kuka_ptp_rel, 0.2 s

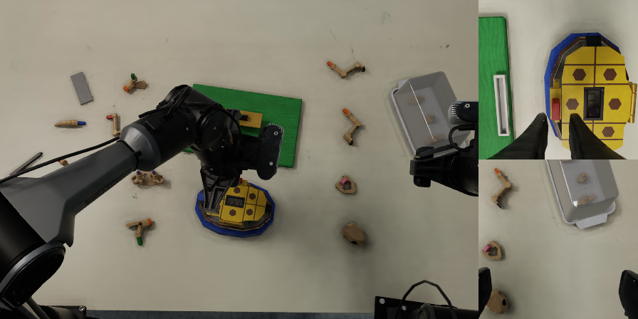R joints -6 59 -43 1 55 -3, 229 -312 196, 40 -2 -92, -6 -100 0, 99. L joints -44 105 -75 -12 58 65, 241 12 112, -4 -19 -98, -98 20 0, 17. Camera 7 -7 865, 33 1 -94, 0 -100 -1

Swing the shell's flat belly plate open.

R: GRIP(99.5)
L: PTP_REL {A1 -0.02, A2 0.16, A3 -0.20, A4 0.04, A5 0.10, A6 -0.05}
L: GRIP(18.6)
